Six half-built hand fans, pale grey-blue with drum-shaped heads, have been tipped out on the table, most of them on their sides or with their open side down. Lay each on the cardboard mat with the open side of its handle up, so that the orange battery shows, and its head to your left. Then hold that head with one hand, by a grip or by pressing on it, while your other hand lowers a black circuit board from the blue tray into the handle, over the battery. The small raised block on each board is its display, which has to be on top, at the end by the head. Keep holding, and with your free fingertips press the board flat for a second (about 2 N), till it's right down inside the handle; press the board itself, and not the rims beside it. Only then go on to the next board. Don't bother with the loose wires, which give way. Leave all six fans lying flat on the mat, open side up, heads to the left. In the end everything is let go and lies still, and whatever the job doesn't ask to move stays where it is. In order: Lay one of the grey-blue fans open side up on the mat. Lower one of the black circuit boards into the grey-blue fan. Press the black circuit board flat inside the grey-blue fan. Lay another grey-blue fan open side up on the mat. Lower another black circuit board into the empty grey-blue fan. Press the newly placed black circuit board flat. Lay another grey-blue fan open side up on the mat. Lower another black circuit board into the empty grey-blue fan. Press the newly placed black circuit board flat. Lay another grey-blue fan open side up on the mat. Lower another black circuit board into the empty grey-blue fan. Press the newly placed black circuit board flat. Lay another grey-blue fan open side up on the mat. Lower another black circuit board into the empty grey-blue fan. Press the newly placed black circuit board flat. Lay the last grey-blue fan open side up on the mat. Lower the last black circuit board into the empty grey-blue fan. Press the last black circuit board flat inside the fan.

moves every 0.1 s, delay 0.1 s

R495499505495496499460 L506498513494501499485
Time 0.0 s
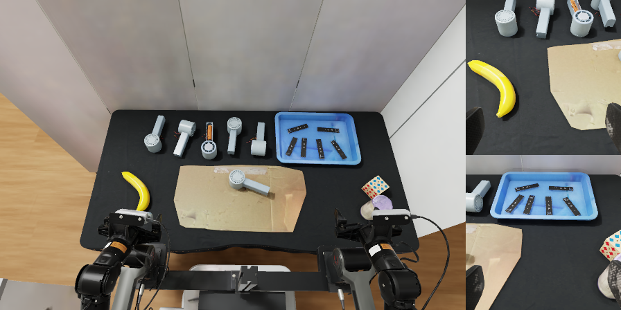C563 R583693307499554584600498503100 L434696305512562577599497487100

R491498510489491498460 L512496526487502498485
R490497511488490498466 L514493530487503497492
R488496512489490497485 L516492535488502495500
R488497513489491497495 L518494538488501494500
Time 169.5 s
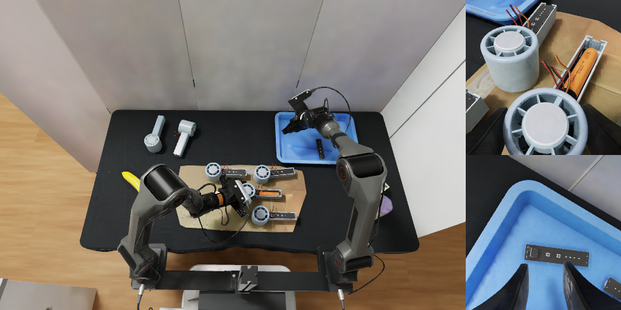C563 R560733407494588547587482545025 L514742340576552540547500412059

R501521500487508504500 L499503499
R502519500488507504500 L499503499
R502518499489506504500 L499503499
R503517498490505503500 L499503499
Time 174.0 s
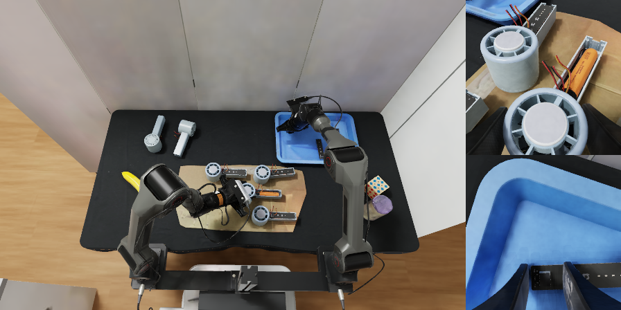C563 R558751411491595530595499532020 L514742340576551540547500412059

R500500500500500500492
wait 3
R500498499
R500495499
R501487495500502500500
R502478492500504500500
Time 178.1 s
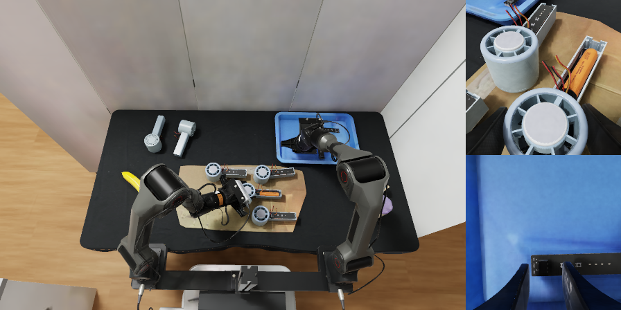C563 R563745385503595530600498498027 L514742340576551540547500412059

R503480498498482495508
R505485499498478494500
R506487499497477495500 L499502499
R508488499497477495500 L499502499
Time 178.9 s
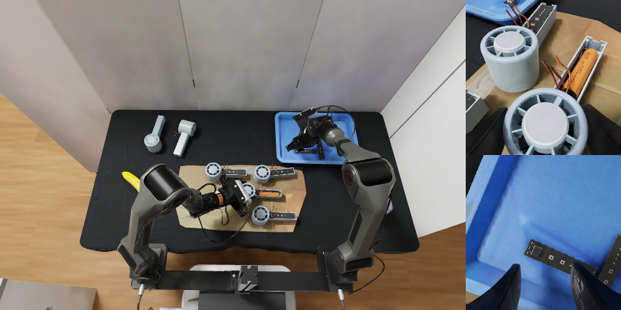C563 R564738384498597524588490546038 L514742340576551540547500412059

R506497499496476499500
R505500498495476500500
R505502498495475501500
R505502497495475501500
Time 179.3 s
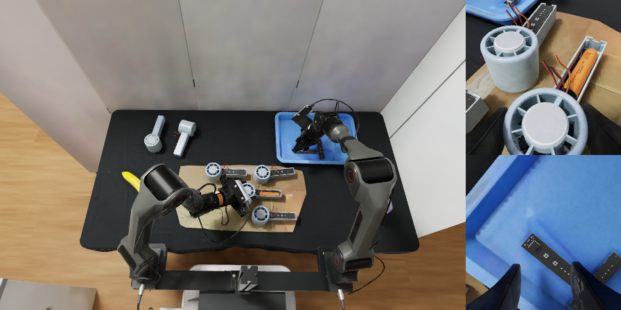C563 R566737385493598519572492569038 L514742340576551540547500412059

R506503498496475502500
R506503498497476503500
R507504498497476503500
R508505498498476504500
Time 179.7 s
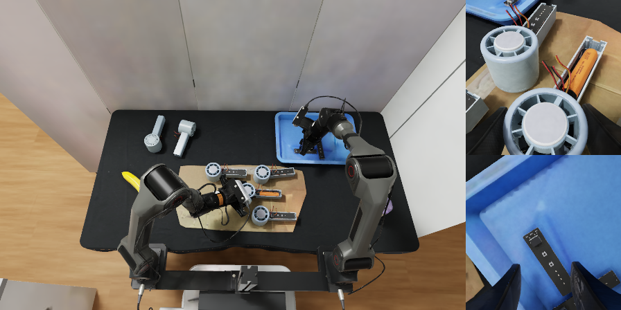C563 R567739385486598512551496586038 L514742340576551540547500412059

R509506498498475504500
R510506498499475505500
R507504498499483504500 L499501499
R507503498499487503500
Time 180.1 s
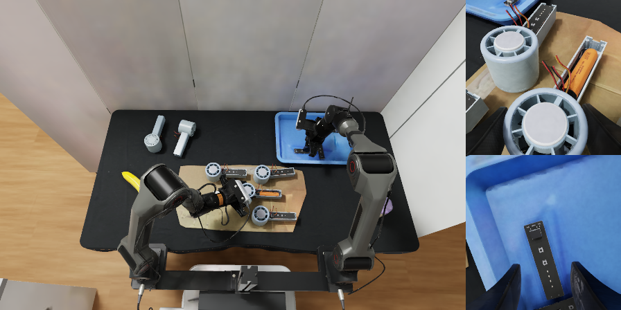C563 R570741385480598507526499597038 L514742340576551540547500412059

R506503499499489503500
R507503499500488503500
R507503498500489503500
R507503498500490503500
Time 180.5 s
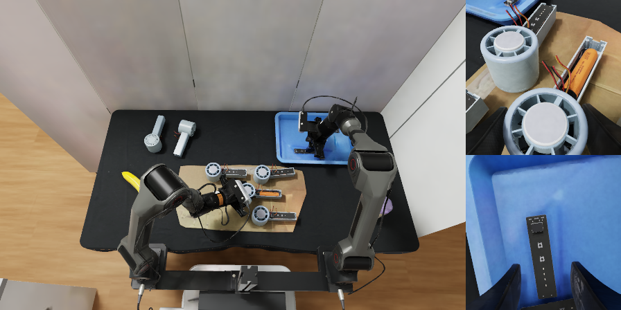C563 R571743385478597504514499599038 L514742340576551540547500412059

R507503498500491503500
R505502498500494503500
R503500498499497503500
R501498498
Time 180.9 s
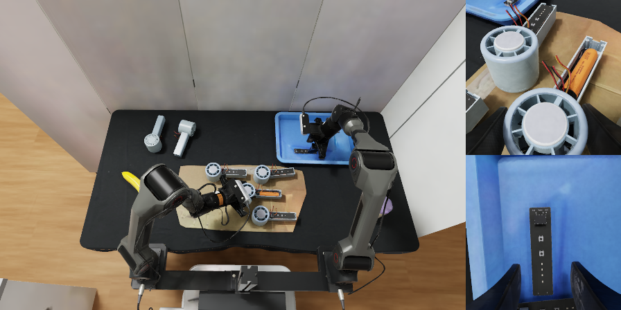C563 R574744385475597502503498600038 L514742340576551540547500412059

R501498498
R501498498
R501498498
R501498498
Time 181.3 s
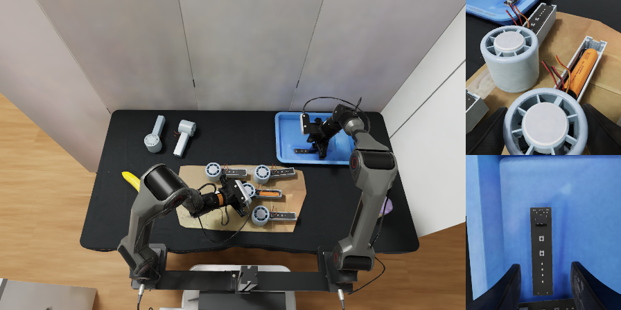C563 R574744385474597502503499600038 L514742340576551540547500412059

hold
hold
hold
hold
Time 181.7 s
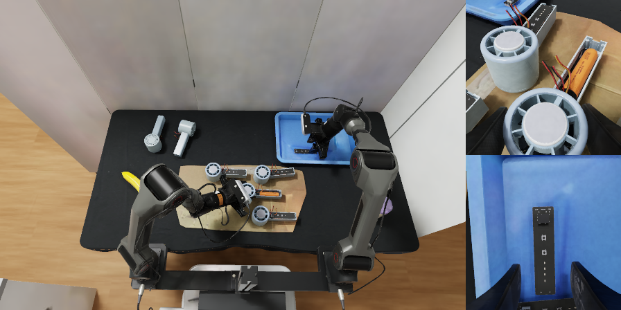C563 R574744385473596501503500600038 L514742340576551540547500412059

R500506500
R499511500
R499515501
R500516500
R500515500
R500514499
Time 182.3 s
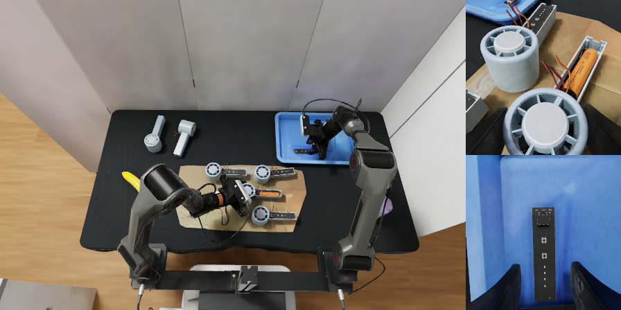C563 R574747385473596501502500600038 L514742340576551540547500412059

R500514500
R500514500
R500511499
R500510499
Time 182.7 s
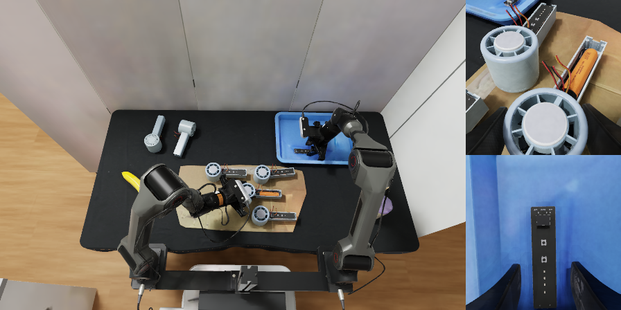C563 R573750385473596500502500600038 L514742340576551540547500412059

R500509499
R500508499
R500506499
R500505499
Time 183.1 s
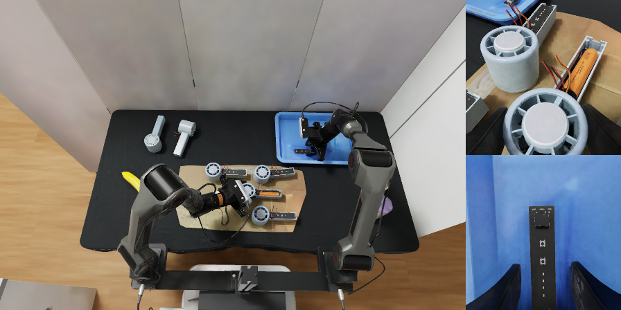C563 R574751385473596501502500600038 L514742340576551540547500412059

R500505499
R500505499
R500504499
R500503500
hold
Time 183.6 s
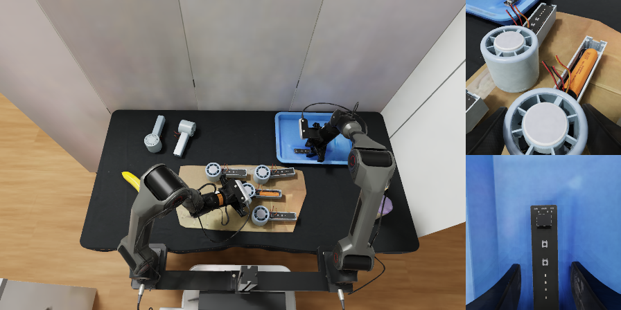C563 R574752384473596501503500600038 L514742340576551540547500412059

hold
hold
hold
hold
R500500499500500500476
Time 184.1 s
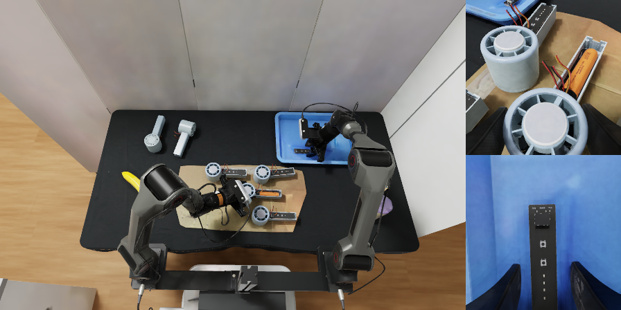C563 R574752385473596501503500600038 L514742340576551540547500412059

R500500500500501500476
R500500500500500500487
R500499500500500500495
R500499500500500500495
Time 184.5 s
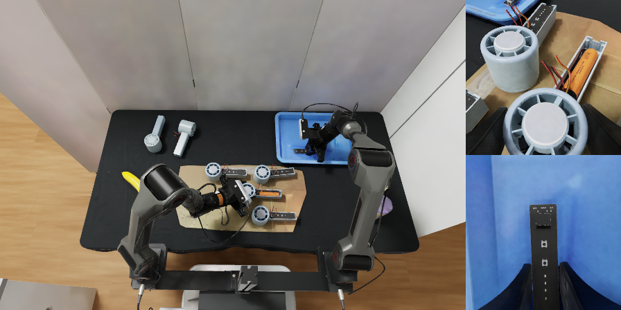C563 R574752384473596501503500600020 L514742340576551540547500412059

R500499500500500500495
R500497500501501500505
R500495500
R497485496
R494476493
R484468480
R474463468
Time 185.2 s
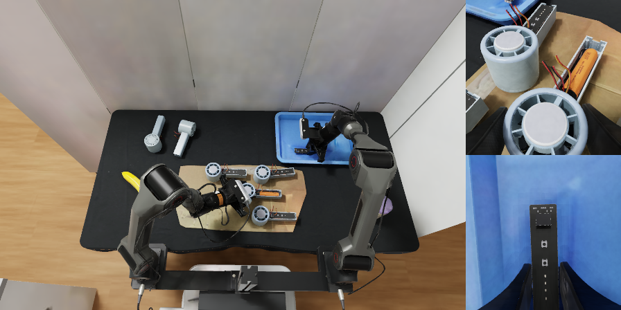C563 R573749383473596502504499600020 L514742340576551540547500412059

R469469461
R471475463
R475479466
R484485479
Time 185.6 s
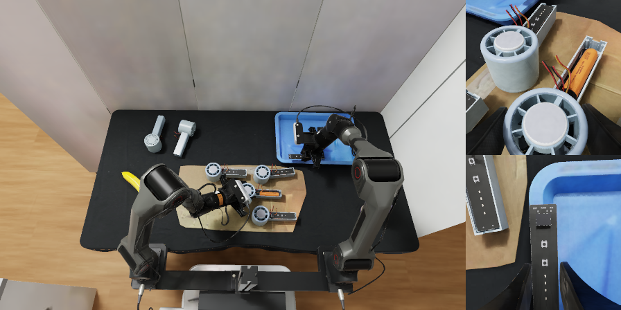C563 R564740371473596500503501600020 L514742340576551540547500412059

R483488478502499500500
R481489474
R477489467503499501500
R483491477
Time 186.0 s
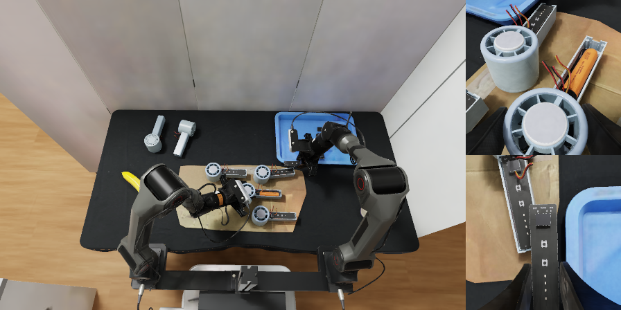C563 R558737362474596500502500600020 L514742340576551540547500412059

R481494478503500501500
R478496476503499501500
R473497470503499501500
R469500470503500502500
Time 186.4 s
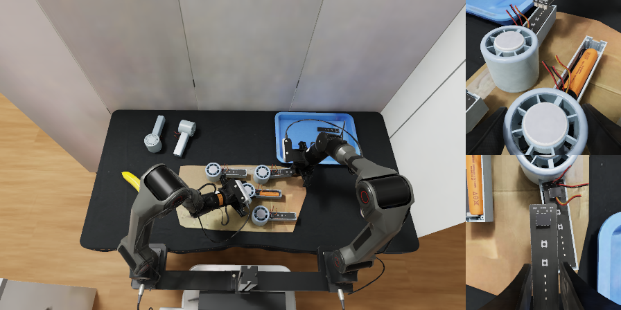C563 R552736353473596502501498600020 L514742340576551540547500412059

R470502475502501502500
R472502481502501502500
R477501486502501502500
R485499492
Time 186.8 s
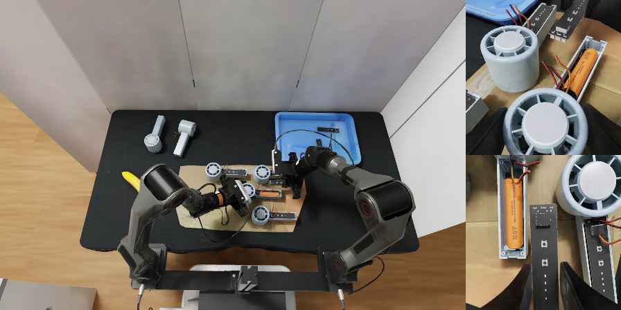C563 R543738344472596502501498600020 L514742340576551540547500412059

R487500494
R487500496501501502500
R487500496
R489500496
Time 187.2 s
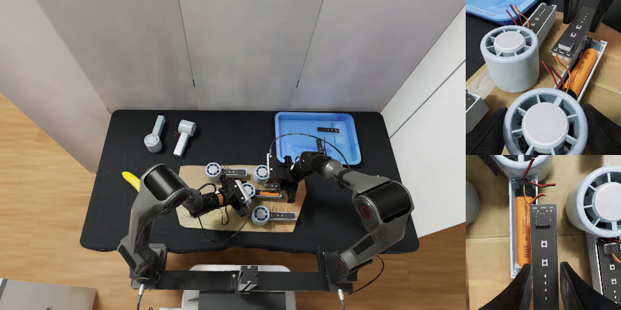C563 R539738341471596503501497600020 L514742340576551540547500412059

R490501496
R491502496500501501500
R491502496
R492502497
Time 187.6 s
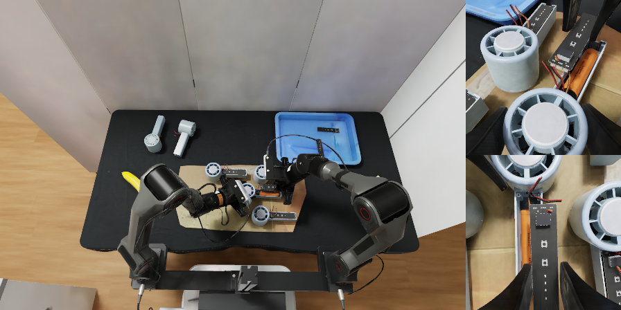C563 R536739340470595504502496600020 L514742340576551540547500412059

R494502498
R496502499
R497502499
R498501499
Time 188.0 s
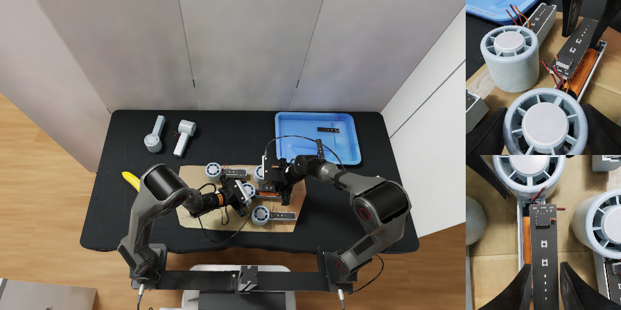C563 R534739340470595504502497600020 L514742340576551540547500412059

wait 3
R498503497499501499500
R497505495499501498500
R497506494499502497500
R499506495499501497500
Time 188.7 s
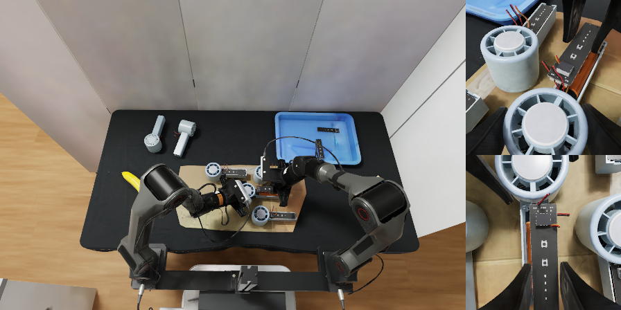C563 R533740339470595503504498600020 L514742340576551540547500412059

R500506496499500497500
R499507497
R499505498
R500503500
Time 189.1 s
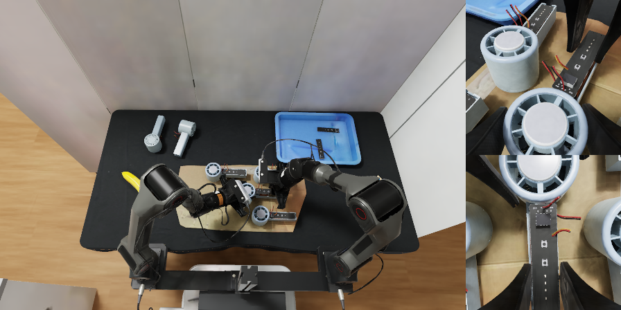C563 R532742337472596502505499600020 L514742340576551540547500412059

hold
hold
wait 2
R502501501501500498500
R502502501501499497500
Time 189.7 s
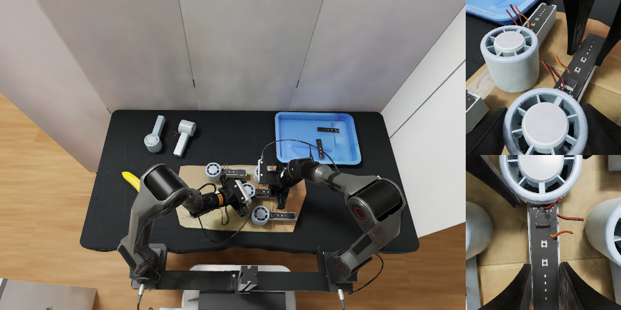C563 R532742337473596502505499600020 L514742340576552540547500412059

hold
hold
R500499501501500500514
R499499501501500500511
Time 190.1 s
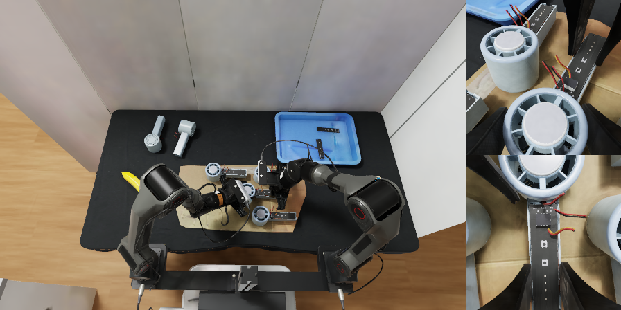C563 R533743337475597503504498600022 L514742340576552540547500412059

R499499500500500500506
hold
hold
hold
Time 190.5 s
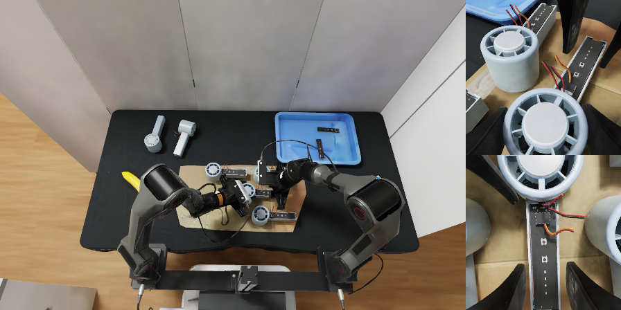C563 R533743337475597503504498600030 L514742340576552540547500412059

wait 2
R500496500
R500494500
R500493500
R500493500
R500493500
R500494501
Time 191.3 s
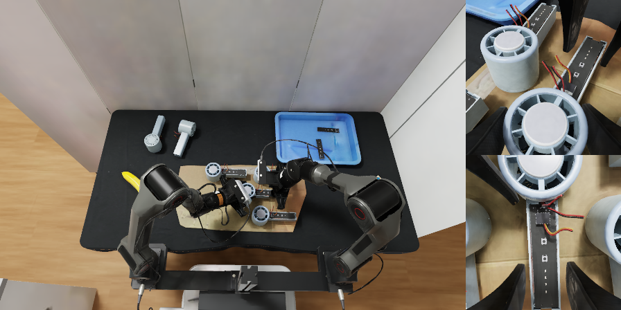C563 R533742337475597503505498600030 L514742340576552540547500412059

R500495501
R499495501
R499496501
R500497501
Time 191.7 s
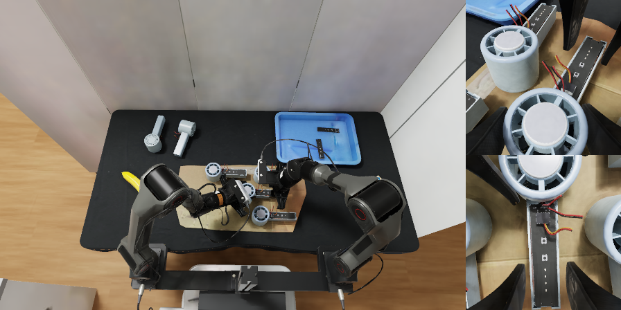C563 R533741337475597503505498600030 L514742340576552540547500412059

R500498500501500500470
R500499500501500500470
R500501500500500500484
R500503500
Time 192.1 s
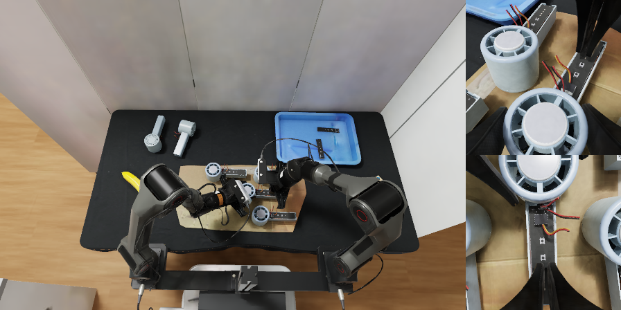C563 R532740337475597504504497600000 L514742340576552540547500412059

R500505499
R500508500
R501507499
R501507499
R501507499
R501507499
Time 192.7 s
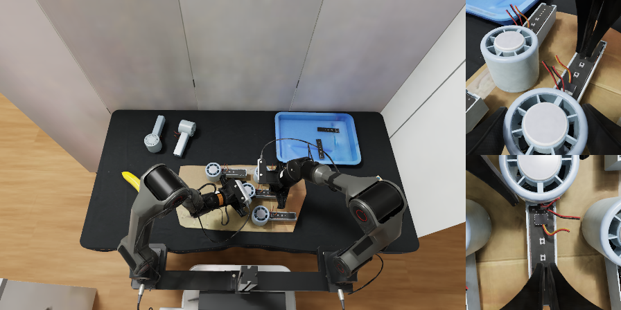C563 R532741337475597504504497600000 L514742340576552540547500412059

R501507499
R501507499
R501505499
R501503499
hold
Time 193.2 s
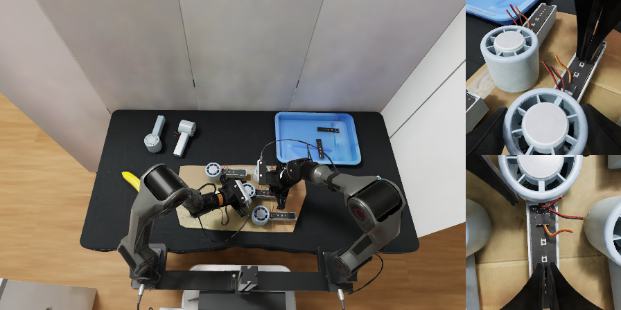C563 R532742337475597503504498600000 L514742340576552540547500412059

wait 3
R500502500
R500505500
R500506499
R500507499
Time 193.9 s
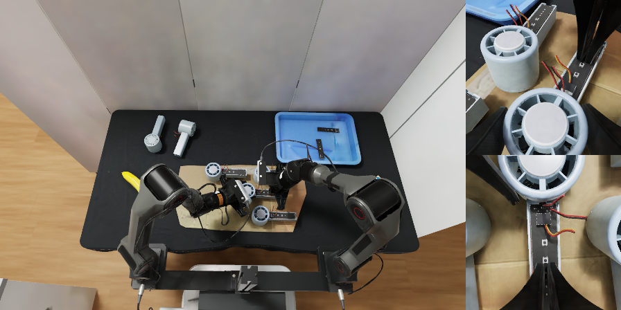C563 R533743337475597503504498600000 L514742340576552540547500412059

R501507499
R502508498
R502507498
R502507498
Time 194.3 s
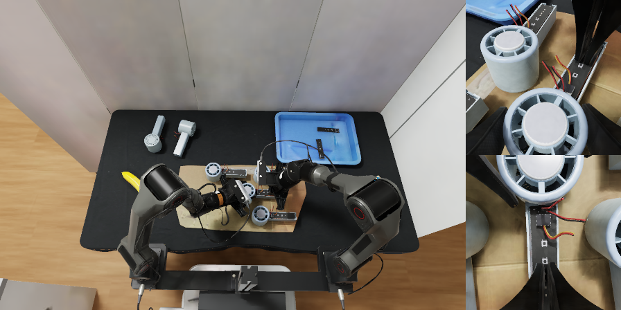C563 R532743337474597504504497600000 L514742340576552540547500412059

R502507498
R502507498
R502507498
R502507498
R502507498
R502507498
R502507498
R502507498
R502506498
R502506498
R502506498
R502506498
R502506498
R502506498
R502506498
R502506498
R502506498
R502506498
R502506498
R502506498
R502506498
R502506497
R502506498
R502501498
R502495498
R502485497
R502474497500499499500
R502464498504496499540
R501457500509493499540 L500501500
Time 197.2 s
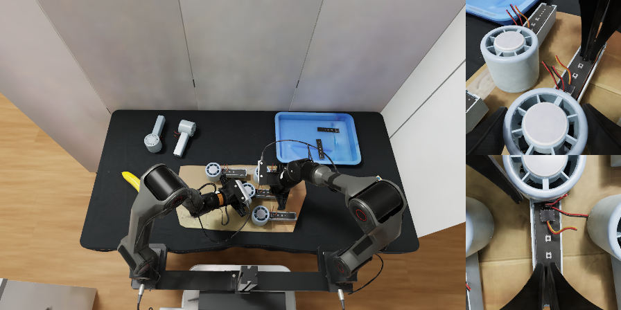C563 R533741336475597503504498600005 L514742340576552540547500412059

R500459499514489499540 L500501500500500499523
R500463498518486499521 L500500501500500499523
R501467497519485498508 L500499501500500499520
R501470496520484498500 L506487506503500495500
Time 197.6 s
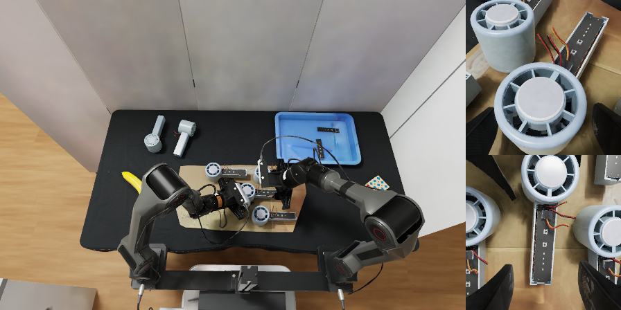C563 R533731336476596512494486599050 L512746338573557538546500411077

R500471496520484498500 L508481508504499493500
R500472495521484499500 L507480507504499493500
R499474494520484499500 L503472505503499494500
R498475494520484499500 L499465503503499496500
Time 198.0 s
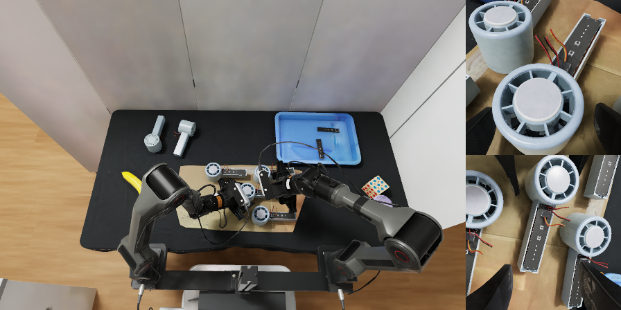C563 R533723333475593528473466590052 L512745338574556538546500411081

R496476494520483499500 L494458500502499497500
R495477494519483499500 L490457497
R493479494519482498500 L487462505499496500500
R491481494518482498500 L486469514499493502500
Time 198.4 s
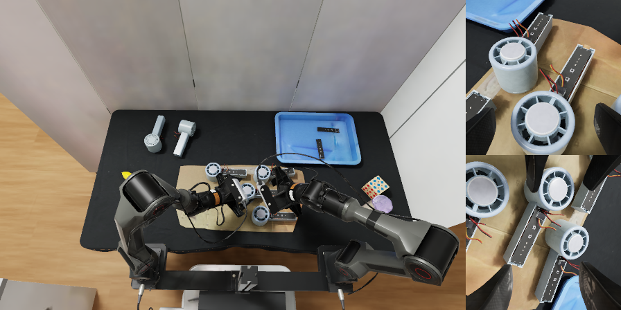C563 R533718331470587539454451574052 L511733338575553539546501411081

R489483496516484498500 L485483528498490505500
R488484497515486499500 L486490539498487506500
R487485498513487499500 L487494545498486506500
R485485498512488499500 L485495545498486506500
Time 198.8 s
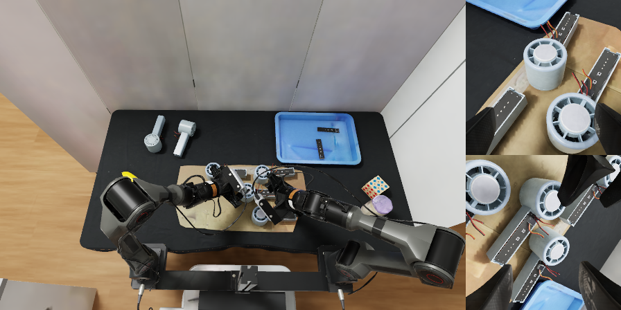C563 R529715329466582546439443556052 L505729345566560545554503416081

R483485498512488499500 L483498545497485506500
R481486498512487500500 L481501544496484507500
R486488500509491501500 L487501530497489504500
R483490500508491500500 L486500529496490505500
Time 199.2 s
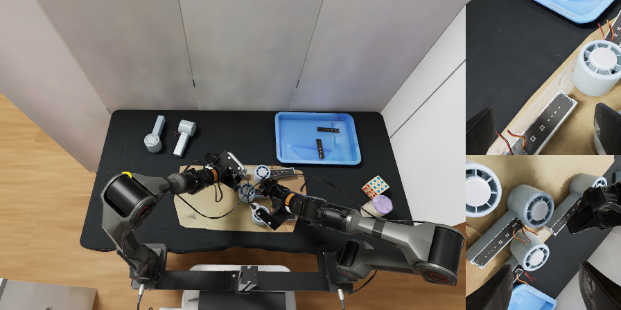C563 R525712328461577550431439540052 L500730359553567552566506425081

R479491499508490499500 L483500533496489506500
R474490499510489498500 L480500538495488508500
R471487500510489499500 L476500539494487508500
R469485501510489500500 L474500538492487509500
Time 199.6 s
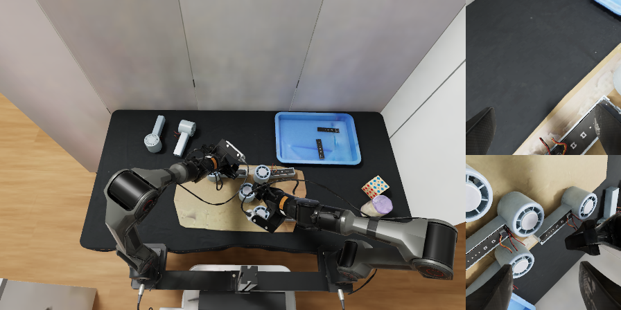C563 R519713327458575551425440526052 L494731369541573554573509432081

R470486501509490501500 L474499536492488508500
R477488501506493502500 L472498534491489508500
R484489502504496502500 L470498532490489508500
R489489502503498502500 L470498530490489507500
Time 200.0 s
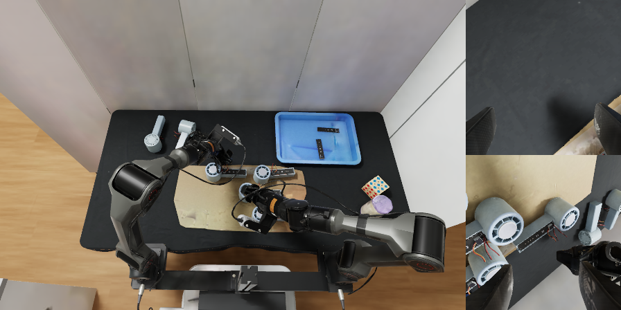C563 R512712327454573552421440515052 L486732379528581552579511440081

R492489502503498502500 L469497529490489506500
R494490502503499502500 L467496528489489506500
R496490502502499502500 L466495527489489505500
R496490502502500503500 L465494525488490503500
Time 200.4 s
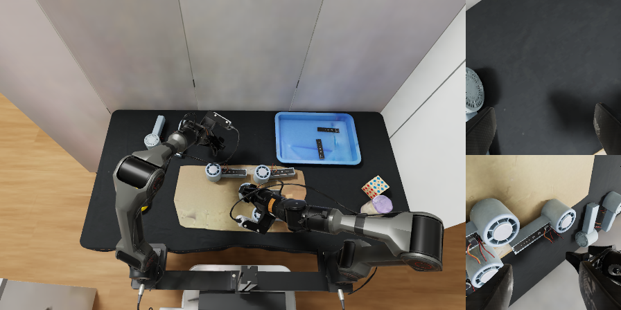C563 R510711327454572552421440512052 L474732390512589543585512449081

R496491502502500503500 L464495523488490501500
R496491502 L465494522489490500500
R497493501 L475495515492493500500
R498495500 L479495513494493498500
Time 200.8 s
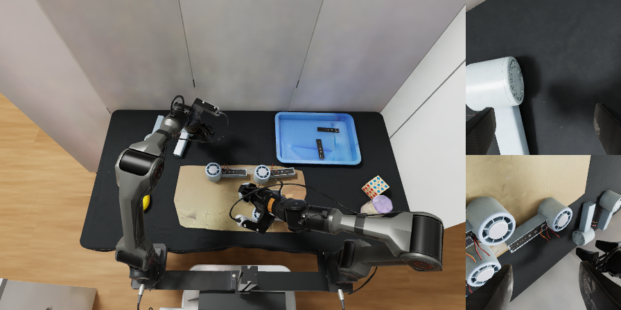C563 R510710327453571552421439512052 L463731398506594533589510456081

R500497500 L482495512496494497500
R500498500 L484495512496494496500
L485495511497495496500
L487495509498495496500
